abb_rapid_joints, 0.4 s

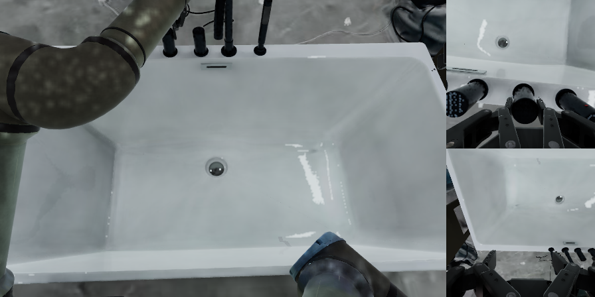R joints 44 -127 110 -96 -71 -42, 376 -376 977, 48 -2 -88, 0 100 -2, 88. L joints 70 -35 43 -96 -91 -24, 821 150 635, -5 1 -100, -9 100 2, 41. Camera 73 7 1309, 45 -3 -89, -3 -100 1
T_ROB_R: MoveAbsJ [43.7,-126.5,110.1,-96.0,-71.1,-41.8], vmax, fine, tool0;
T_ROB_R: g_MoveTo 87.6;
T_ROB_L: MoveAbsJ [70.3,-34.7,42.8,-96.0,-90.9,-24.2], vmax, fine, tool0;
T_ROB_L: g_MoveTo 40.8;

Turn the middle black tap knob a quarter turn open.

T_ROB_L: MoveAbsJ [70.3,-35.0,41.3,-94.1,-90.9,-24.2], vmax, fine, tool0;
T_ROB_L: g_MoveTo 65.5;
